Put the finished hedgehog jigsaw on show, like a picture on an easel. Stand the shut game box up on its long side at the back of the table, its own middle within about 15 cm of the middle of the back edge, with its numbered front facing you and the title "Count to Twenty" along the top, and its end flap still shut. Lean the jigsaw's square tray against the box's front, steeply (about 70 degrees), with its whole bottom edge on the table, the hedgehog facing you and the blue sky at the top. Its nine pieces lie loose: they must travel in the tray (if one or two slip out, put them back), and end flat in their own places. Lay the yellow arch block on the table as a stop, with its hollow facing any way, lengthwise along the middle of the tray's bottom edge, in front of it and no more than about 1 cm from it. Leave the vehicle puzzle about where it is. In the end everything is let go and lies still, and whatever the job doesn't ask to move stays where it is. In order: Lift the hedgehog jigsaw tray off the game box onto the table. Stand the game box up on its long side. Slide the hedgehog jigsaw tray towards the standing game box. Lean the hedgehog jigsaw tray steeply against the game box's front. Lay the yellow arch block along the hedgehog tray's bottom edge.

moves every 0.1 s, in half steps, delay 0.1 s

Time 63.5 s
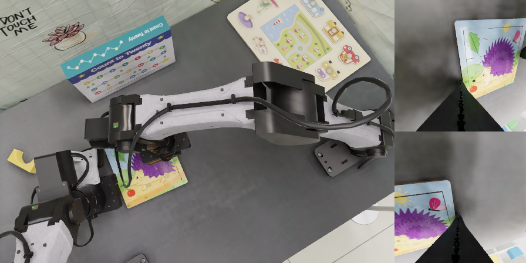C579 R483699279524597497592478532000 L451699257527593524592468523000

R470508504504502505500 L494512450487500502500
R471508502 L497512450486500501500
R472510500501502505500 L498512448486500501500
R468510500501502505500 L496512447487498502500
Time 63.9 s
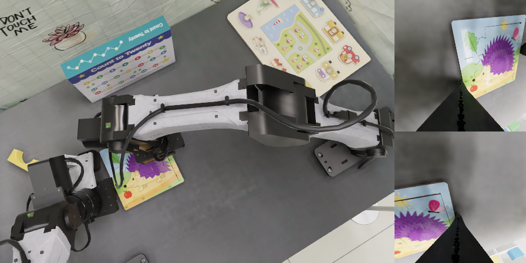C579 R481699279524597498592478531000 L449699255526593525592468523000

R466510499501504505500 L497512445487498502500
R471510497501504505500 L499512449486500501500
R479510497 L502512453484500500500
R483510497 L505512455484500500500
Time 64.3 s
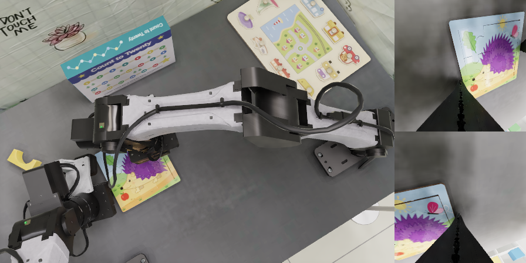C579 R478699279524597499592477531000 L448699254524593527592469524000

R483510497 L507512456484500500500
R483510497 L507512456484500500500
R483510497 L507512456484500500500
R483510497 L507512456484500500500
R483510497 L507512456484500500500
R483510497 L507512456484500500500
R483510497 L507512456484500500500
R485510498 L507512456484500500500
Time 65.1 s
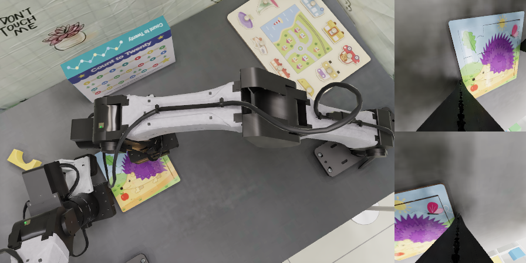C579 R478699279524597499593477530000 L448699254524593527592469524000

R485510498 L507512456484500500500
R485510498 L507512456484500500500
R496498502503500502500 L501502478491500499500
R509486508505500499500 L497492498500500500500
R511482509501498505500 L495488497497500501500
R513476510498496511500 L491482495496498502500
R514470508495494520500 L488478497493496505500
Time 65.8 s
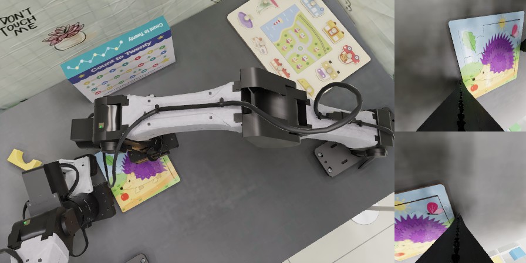C579 R478699279523597499593478530000 L447699254524593526592469524000

R513466505491490527500 L487474499491494508500
R512460503486488536500 L485472505490492510500
R504456500480486544500 L485474505488488509500
R494452499477484552540 L489478503485488510500
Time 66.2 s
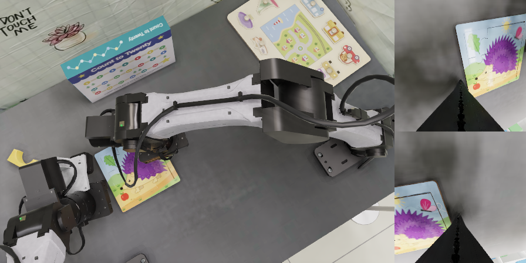C579 R482699280511599497594491533000 L445697254519596522593475527000

R484448496475484555540 L489480503483486509500
R475446491475482559529 L491482504485486510500
R473446487474482561505 L491484504485484510500
R473448487475480564500 L491486504485484510500
